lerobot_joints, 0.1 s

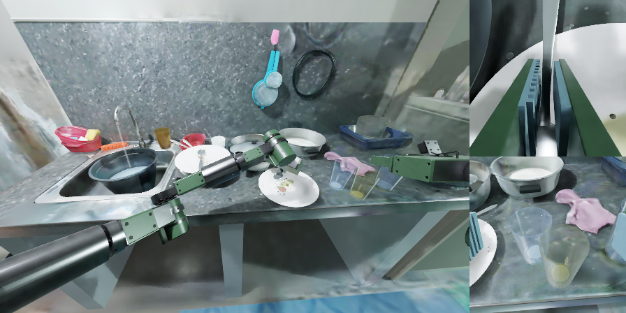R joints 164 -48 -85 -134 59 132 35, 508 -431 203, 91 0 -42, 0 -100 0, 86. L joints -155 -121 152 -53 -23 74 -32, 704 -205 33, 52 -37 -77, -63 -77 -5, 9. Torso joints 567. Base. Head 0 31. Camera 134 1 445, 85 1 -52, 1 -100 -1
{"right_j1.pos": 163.8, "right_j2.pos": -48.3, "right_j3.pos": -85.3, "right_j4.pos": -134.5, "right_j5.pos": 59.3, "right_j6.pos": 131.7, "right_j7.pos": 34.5, "right_grip.pos": 100, "left_j1.pos": -155.1, "left_j2.pos": -121.0, "left_j3.pos": 152.1, "left_j4.pos": -53.3, "left_j5.pos": -23.4, "left_j6.pos": 74.0, "left_j7.pos": -32.0, "left_grip.pos": 10, "t1.pos": 567.0, "forward.pos": 0.0, "left.pos": 0.0, "turn_left.pos": 0.0, "pan.pos": 0.0, "tilt.pos": 31.4}

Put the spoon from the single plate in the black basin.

{"right_j1.pos": 163.8, "right_j2.pos": -48.3, "right_j3.pos": -85.3, "right_j4.pos": -134.5, "right_j5.pos": 59.3, "right_j6.pos": 131.7, "right_j7.pos": 34.5, "right_grip.pos": 100, "left_j1.pos": -156.8, "left_j2.pos": -120.4, "left_j3.pos": 149.7, "left_j4.pos": -58.2, "left_j5.pos": -23.8, "left_j6.pos": 76.8, "left_j7.pos": -35.3, "left_grip.pos": 0, "t1.pos": 567.0, "forward.pos": 0.0, "left.pos": 0.0, "turn_left.pos": 0.0, "pan.pos": 0.0, "tilt.pos": 31.3}
